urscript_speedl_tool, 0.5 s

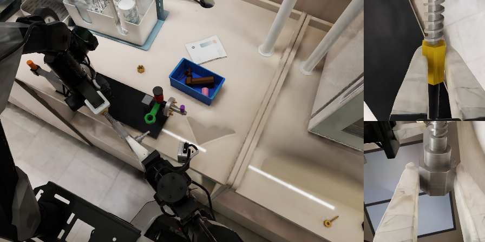R -126 593 187, -66 15 73, 2 98 -19, 28. L -221 613 295, 22 96 -18, -74 4 -68, 17. Camera 695, 0 92 39, 100 0 0

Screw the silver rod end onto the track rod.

speedl(in_tool([0.006, -0.007, 0.002, 0.01, -0.02, 1.78]), a=5) # right
rq_move(255) # right
speedl(in_tool([0.000, 0.000, 0.000, 0.00, 0.00, 0.00]), a=5) # left
rq_move(255) # left
